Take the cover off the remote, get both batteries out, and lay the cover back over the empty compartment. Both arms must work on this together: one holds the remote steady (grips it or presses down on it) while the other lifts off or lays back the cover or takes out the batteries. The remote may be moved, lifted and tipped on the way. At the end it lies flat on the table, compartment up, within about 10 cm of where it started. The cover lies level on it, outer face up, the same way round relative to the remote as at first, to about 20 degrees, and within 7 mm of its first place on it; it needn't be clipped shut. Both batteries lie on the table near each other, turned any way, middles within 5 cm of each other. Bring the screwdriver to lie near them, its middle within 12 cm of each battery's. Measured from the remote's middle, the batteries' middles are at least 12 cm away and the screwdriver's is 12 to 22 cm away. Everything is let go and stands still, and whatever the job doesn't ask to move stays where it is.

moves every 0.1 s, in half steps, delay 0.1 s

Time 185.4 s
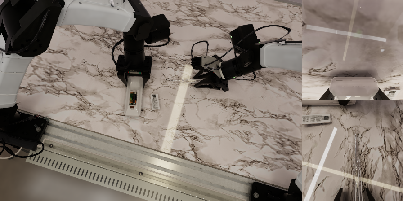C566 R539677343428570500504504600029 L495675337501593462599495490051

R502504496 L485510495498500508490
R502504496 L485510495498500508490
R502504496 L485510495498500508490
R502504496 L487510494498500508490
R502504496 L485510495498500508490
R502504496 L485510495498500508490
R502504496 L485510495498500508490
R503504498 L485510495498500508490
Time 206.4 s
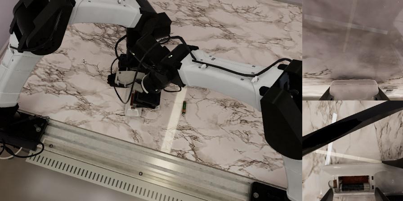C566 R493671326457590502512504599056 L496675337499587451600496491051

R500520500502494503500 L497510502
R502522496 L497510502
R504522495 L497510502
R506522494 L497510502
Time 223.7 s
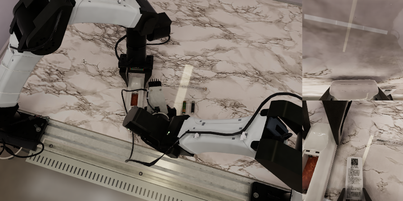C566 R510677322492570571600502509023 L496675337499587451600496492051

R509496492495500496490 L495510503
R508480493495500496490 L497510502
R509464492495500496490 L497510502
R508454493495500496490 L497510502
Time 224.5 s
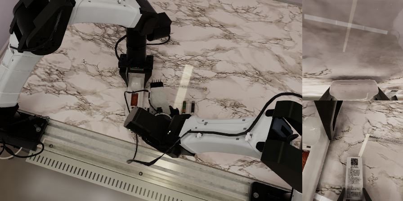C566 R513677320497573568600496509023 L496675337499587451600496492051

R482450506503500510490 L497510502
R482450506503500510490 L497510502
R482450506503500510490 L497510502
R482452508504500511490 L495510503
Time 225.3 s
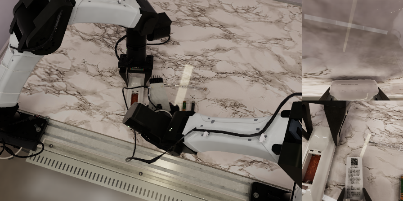C566 R512671320494573568600499510022 L496675337499587451600496492051

R495500503 L495510503
R497502502 L497510502
R498502504 L497510502
R501504502 L497510502
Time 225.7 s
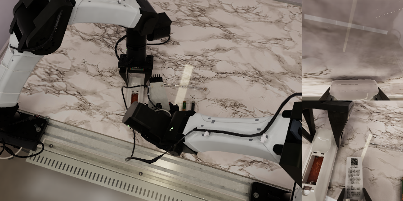C566 R511670320493572569600501510022 L496675337499587451600496492051

R503504501 L495510503
R504506500 L495510503
R506506499 L497510502
R506506499 L497510502
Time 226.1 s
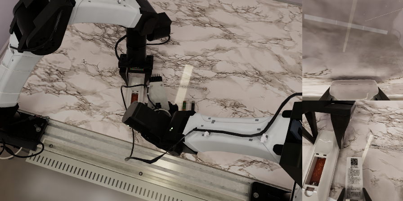C566 R510670321492572569600502510022 L496675337499587451600496492051

R506506499 L497510502
R495498487493508495490 L497510502
R483488475485514495490 L495510503
R462478467475522496490 L497510502
R452480458470524497490 L497510502
R473502458470520492490 L497510502
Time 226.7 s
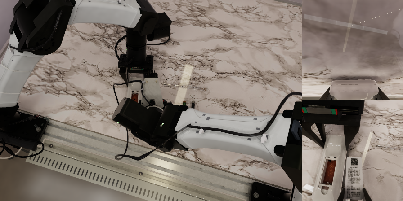C566 R504664320494574567600505504022 L496675337499587451600496492051

R489524465471516487490 L495510503
R498534476473510486490 L495510503
R487532486477508488490 L497510502
R484526489481504491490 L497510502
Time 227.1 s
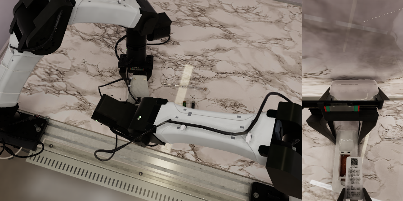C566 R498664317499581559600504497022 L496675337499587451600496492051

R490522494484504493490 L497510502
R495524496486502492490 L497510502
R498526501489502493490 L497510502
R498526501490502494490 L495510503
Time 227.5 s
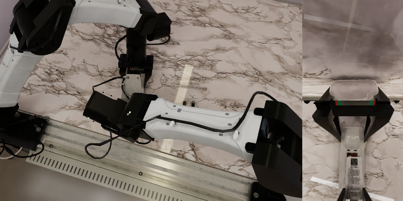C566 R495665317500583556600503496022 L496675337499587451600496492051

R500526504491502493490 L495510503
R501526509493502495490 L497510502
R502522508493502495490 L497510502
R504520507493502495490 L497510502
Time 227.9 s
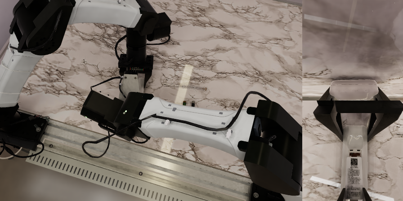C566 R494666318500583555600502496022 L496675337499587451600496492051

R504516502494502494490 L495510503
R503514501494500494490 L495510503
R506516499494500494490 L497510502
R509516499494500494490 L497510502
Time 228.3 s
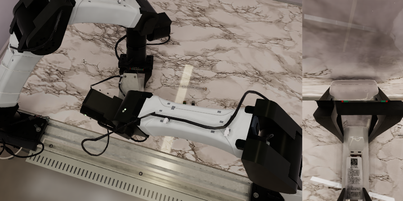C566 R493666318500583555600503496022 L496675337499587451600496492051

R507516500494500494490 L497510502
R505510501 L495510503
R503504501 L495510503
L495510503
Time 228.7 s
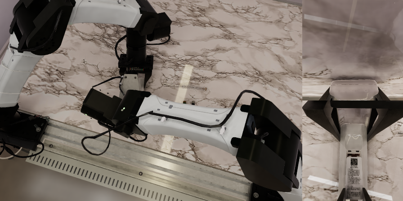C566 R495669318503585553600500495022 L496675337499587451600496492051

L497510502
L497510502
L497510502
L497510502
L495510503
L495510503
L497510502
L497510502
R499496503 L497510502
R499496505 L497510502
R499496510501502502490 L495510503
R499494514 L495510503
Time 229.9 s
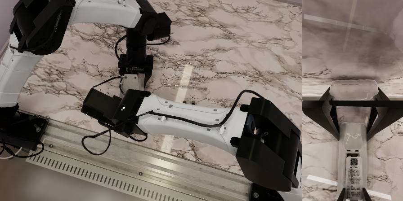C566 R495669318503585553600499496022 L496675337499587451600496492051

R499498514 L497510502
R500502512 L497510502
R500510507 L497510502
R498514504 L497510502
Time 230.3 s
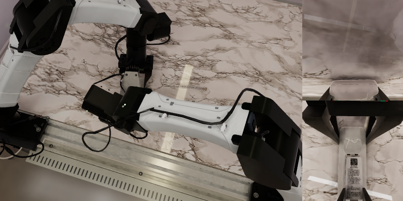C566 R495668320503585553600500495022 L496675337499587451600496492051

R498518504 L495510503
R498522504 L495510503
R499524503 L497510502
R501526502 L497510502
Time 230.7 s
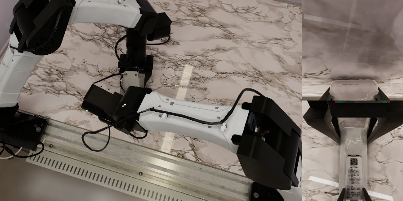C566 R494668320502584554600501495022 L496675337499587451600496492051

R503526501 L497510502
R504524500 L495510503
R504524500 L495510503
R506524499 L497510502
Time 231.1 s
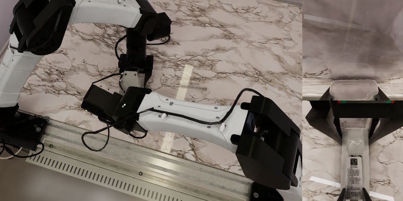C566 R494668320501584554600502495022 L496675337499587451600496492051

R507524500 L497510502
R506522499 L497510502
R506516499 L495510503
R508514498 L495510503
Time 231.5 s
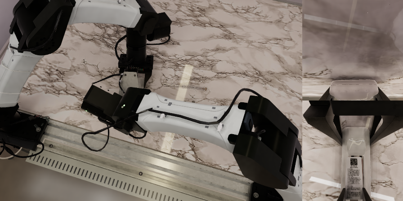C566 R493669321501584554600502495022 L496675337499587451600496492051

R508514498 L495510503
R510514497 L497510502
R510514497 L497510502
R510514497 L497510502
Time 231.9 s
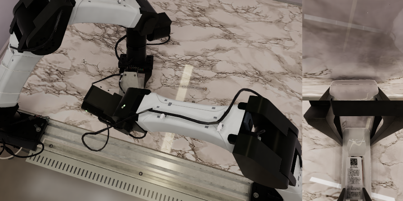C566 R493669321501584555600502495022 L496675337499587451600496492051

R510512497 L497510502
R510512497 L495510503
R508512498 L495510503
R510512497 L497510502
R510512497 L497510502
R510512497 L497510502
R508512498 L495510503
R508512498 L495510503
R512512497 L497510502
R512512497497502495490 L497510502
R518512499495502496490 L497510502
R523512500495502496490 L495510503
R525512499494504494490 L497510502
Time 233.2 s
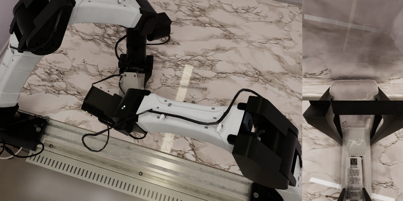C566 R493670321501584555600503495022 L496675337499587451600496492051

R528510500494504494490 L497510502
R526510501494504494490 L497510502
R526510501494504494490 L495510503
R526510501493504492490 L495510503
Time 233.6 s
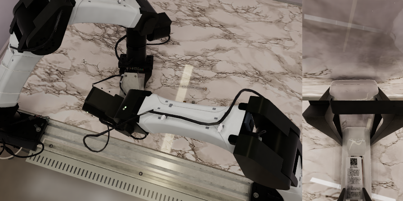C566 R493670321500583555600503495022 L496675337499587451600496492051

R526510501493504492490 L497510502
R526510501493504492490 L497510502
R524510502493502492490 L497510502
R524508502494502494490 L495510503
R524508502494504494490 L497510502
R524508502494504494490 L497510502
R524508502493504492490 L497510502
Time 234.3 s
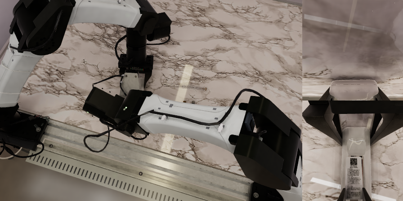C566 R493670321500583555600504495022 L496675337499587451600496492051

R524508502493504492490 L495510503
R524508502493504492490 L495510503
R524508502493504492490 L497510502
R524508502493502492490 L497510502
R523508503493502492490 L497510502
R523508503494504494490 L497510502
R524508502494504494490 L497510502
R523508503494504494490 L497510502
R523508503494504494490 L495510503
R524508502491504493490 L495510503
R526508501489504493490 L497510502
R527508503489504493490 L497510502
R527508503491504493490 L497510502
R527506503491504493490 L495510503
R526506501491504493490 L495510503
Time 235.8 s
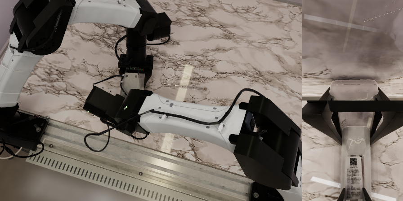C566 R494670320500584554600504495022 L496675337499587451600496492051

R527506503493504492490 L497510502
R526506501493504492490 L497510502
R526506501493504492490 L497510502
R526506501493504492490 L497510502
R527506503493504492490 L495510503
R527506503493504492490 L495510503
R527506503493504492490 L497510502
R524506502493504492490 L497510502
R527506503493504492490 L497510502
R526506501493504492490 L497510502
R524506502493504492490 L497510502
R527506503493504492490 L495510503
R527506503493504492490 L495510503
R525506504493504492490 L495510503
R526506501493504492490 L497510502
R527504503489504493490 L497510502
R530506503482506492490 L497510502
R529506502483506491490 L497510502
R530504503486506492490 L495510503
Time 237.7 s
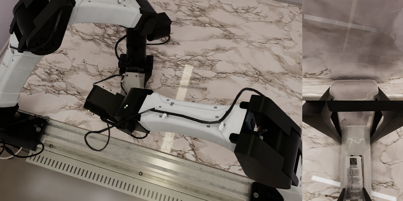C566 R494670320499586551600505494022 L496675337499587451600496492051

R529508502489504490490 L495510503
R529508502492504491490 L497510502
R529508502491504489490 L497510502
R529508502491504489490 L497510502
R529508502492504491490 L495510503
R529508502492504491490 L495510503
R529508502494504490490 L497510502
R529508502494504490490 L497510502
R529508502494504490490 L497510502
R529508502494504490490 L497510502
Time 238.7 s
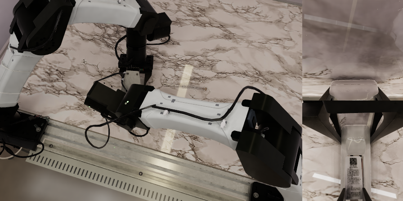C566 R494670320498587550600505494022 L496675337499587451600496492051

R529508502494504490490 L497510502
R529508502494504490490 L497510502
R529508502494504490490 L495510503
R529508502494504490490 L495510503
R529508502494504490490 L497510502
R529508502494504490490 L497510502
R529508502494504490490 L497510502
R532508502491504489490 L495510503
R533508501491504489490 L495510503
R533508501491506489490 L497510502
R533508501491506489490 L497510502
R533508501491506489490 L497510502
R533508501491504489490 L497510502
R533508501491504489490 L497510502
R533508501491504489490 L495510503
R533508501491506489490 L495510503
R533508501491506489490 L497510502
R533508501491506489490 L497510502
R533508501491504489490 L497510502
R533508501491504489490 L497510502
R533508501491504489490 L495510503
R533508501491506489490 L495510503
R533508501491506489490 L495510503
R533508501491506489490 L497510502
R533508501491504489490 L497510502
R533506501491504489490 L497510502
R533506501491504489490 L495510503
R532506502491506489490 L497510502
R533506501491506489490 L497510502
R536506502488506488490 L497510502
R536506502488504488490 L495510503
R536506502488504488490 L495510503
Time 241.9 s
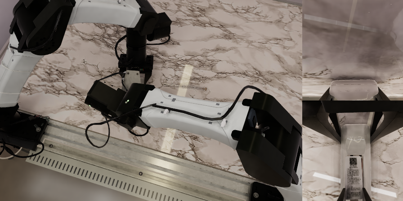C566 R494670320498587548600505494022 L496675337499587451600496492051

R536508502490504487490 L497510502
R535508500491504489490 L497510502
R536508502491504489490 L497510502
R536508502493504488490 L495510503
R536508502493504488490 L495510503
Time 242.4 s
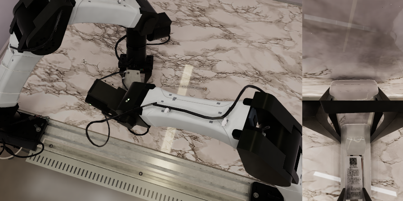C566 R494670320498588548600506494022 L496675337499587451600496492051

R536508502493506488490 L497510502
R536508502493504488490 L497510502
R536508502493504488490 L497510502
R536508502493504488490 L495510503
R535508500493504488490 L497510502
R536508502493504488490 L497510502
R536508502493504488490 L497510502
R536508502493504488490 L495510503
R536508502493504488490 L495510503
R536508502493504488490 L497510502
R536508502493504488490 L497510502
R536508502493506488490 L497510502
R532506500492504486490 L497510502
R529506502492506486490 L497510502
R522504501492504486490 L495510503
R513502502493504488490 L495510503
R508500502495504491490 L497510502
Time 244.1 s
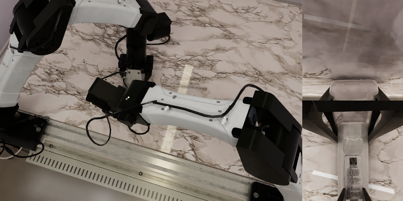C566 R495670320500589545600503494022 L496675337499587451600496492051

R505500501496504493490 L497510502
R500498500497504495490 L497510502
R500496500497504495490 L497510502
R501496502498504497490 L495510503
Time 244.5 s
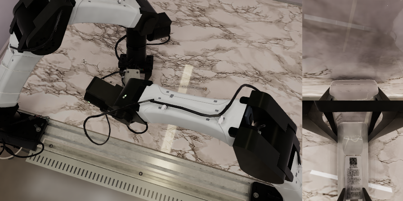C566 R495670320502590544600501493022 L496675337499587451600496492051

R501494502 L495510503
R501494502 L495510503
R501494502 L497510502
R501494502 L497510502
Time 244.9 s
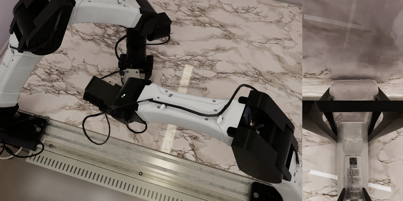C566 R495671320502590544600501493022 L496675337499587451600496492051

R500492500 L497510502
R502492499 L495510503
R502492499 L495510503
R502492499 L495510503
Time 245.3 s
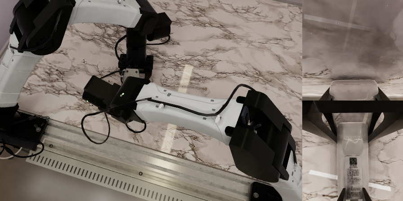C566 R495671321503590544600500492022 L496675337499587451600496492051

R502492499 L497510502
R502492499 L497510502
R502492499 L497510502
R502492499 L495510503
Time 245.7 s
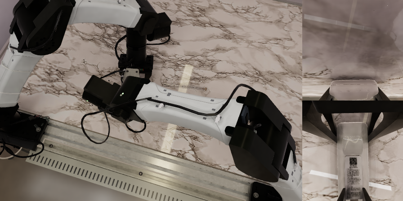C566 R495671320503590543600500492022 L496675337499587451600496492051

R502492499 L497510502
R502492499 L497510502
R502494499 L497510502
R502494499 L495510503
R503494501 L495510503
R503494501 L497510502
R503494501 L497510502
R503494501 L497510502
R503494501 L495510503
R503496501 L495510503
R503496501 L497510502
R503496501 L497510502
R500498500503500498504 L497510502
R500502500506500499500 L495510503
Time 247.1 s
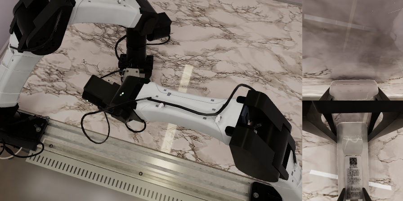C566 R495670320503590543600500492022 L496675337499587451600496492051

R497506499511500498500 L495510503
R497512499515500498500 L497510502
R496514500515500498500 L497510502
R497516502516500500500 L497510502
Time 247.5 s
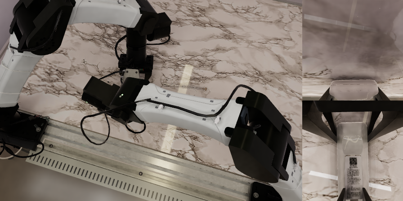C566 R495671320504588547600499492022 L496675337499587451600496492051

R496514500510500501500 L495510503
R496512500508500502500 L495510503
R496510500 L495510503
R496510500 L497510502
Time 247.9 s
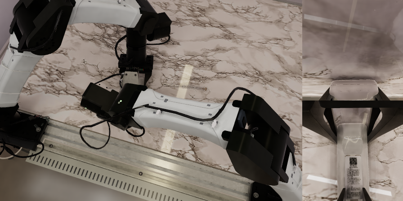C566 R495671320505587550600499492022 L496675337499587451600496492051

R496510500 L497510502
R496510500 L497510502
R495508499502500503522 L495510503
R495508499499500503522 L495510503
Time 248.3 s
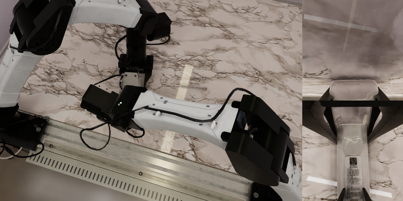C566 R495672320506586551600498491027 L496675337499587451600496492051

R493506500498498504516 L495510503
R482506501498498508500 L497510502
R482506501498496508500 L497510502
R484504500497496506500 L497510502
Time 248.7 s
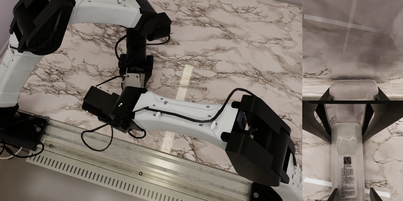C566 R496672320508585551600497491043 L496675337499587451600496492051

R486496499497496506500 L497510502
R487490501499498505500 L497510502
R487476501499498505500 L495510503
R487464501499498505500 L495510503
R487458501 L495510503
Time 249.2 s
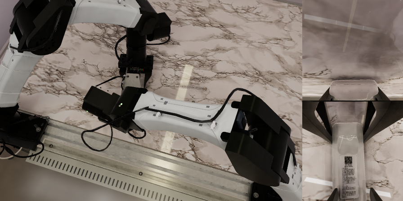C566 R496672320507586551600497491043 L496675337499587451600496492051

R487452501 L497510502
R488452503 L497510502
R487454505503498505500 L497510502
R486458508504498507500 L495510503
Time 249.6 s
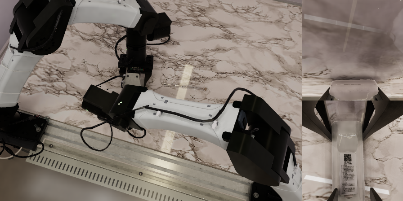C566 R497671319508587549600496491043 L496675337499587451600496492051

R484456509504498507500 L495510503
R483458510505498509500 L497510502
R483458510505498509500 L497510502
R484462509507498508500 L495510503
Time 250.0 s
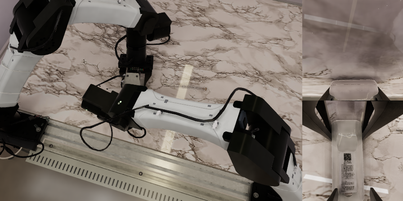C566 R496670319507587549600497492043 L496675337499587451600496492051

R490470506506500506500 L495510503
R496478505 L497510502
R499486503 L497510502
R501496502 L497510502
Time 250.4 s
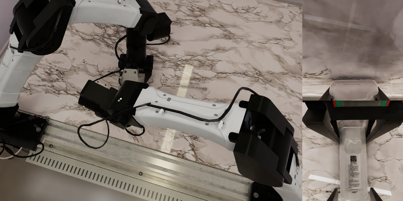C566 R494666320504586550600500492043 L496675337499587451600496492051

L495510503
R503504501 L495510503
R503504501 L497510502
L497510502
L497510502
L495510503
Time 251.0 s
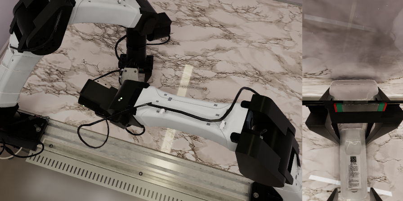C566 R494666320504586551600500492043 L496675337499587451600496492051

R502504499 L495510503
R500504500 L495510503
R499504498 L497510502
R500506500499500498494 L497510502
R500506500499500498494 L497510502
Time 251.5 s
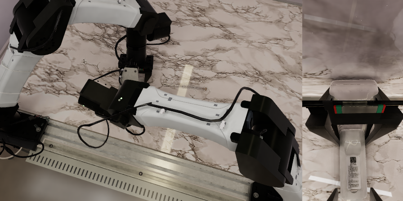C566 R494666320505586551600500492041 L496675337499587451600496492051

R501506502499500498488 L495510503
R500506504499500498488 L495510503
R500508504499500498488 L497510502
R501510506499500498488 L497510502
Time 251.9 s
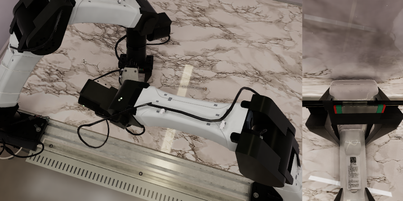C566 R494666320505586551600500492025 L496675337499587451600496492051

R501520506499500498488 L497510502
R501528506499500498488 L495510503
R503536505497500499491 L495510503
R504544507499500498493 L495510503
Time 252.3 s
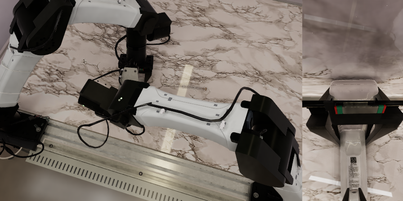C566 R494666321504586551600501492007 L496675337499587451600496492051

R507544505498500497495 L497510502
R511546503 L497510502
R509546504 L495510503
R511550503497500495500 L495510503
